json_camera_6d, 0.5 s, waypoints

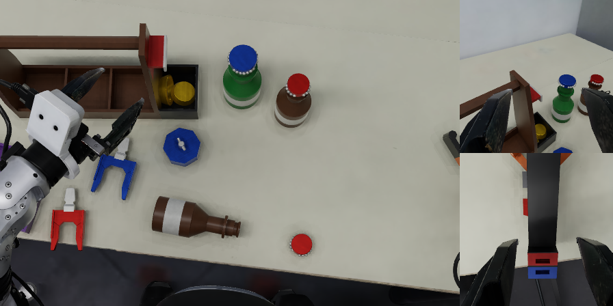R 367 120 856, 9 -6 99, 96 26 -7, 48. L -132 -72 753, 59 -71 37, 80 58 -16, 57. Camera 967, 0 -25 -97
{"right": {"position": [0.367, 0.120, 0.856], "rotation": [0.250, -0.965, -0.083, 0.964, 0.256, -0.067], "gripper": 0.048}, "left": {"position": [-0.132, -0.072, 0.753], "rotation": [0.103, -0.390, -0.915, 0.797, 0.582, -0.159], "gripper": 0.057}}

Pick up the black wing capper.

{"right": {"position": [0.367, 0.117, 0.888], "rotation": [0.263, -0.960, -0.094, 0.961, 0.269, -0.065], "gripper": 0.049}, "left": {"position": [-0.148, -0.043, 0.780], "rotation": [0.100, -0.432, -0.896, 0.824, 0.541, -0.169], "gripper": 0.058}}
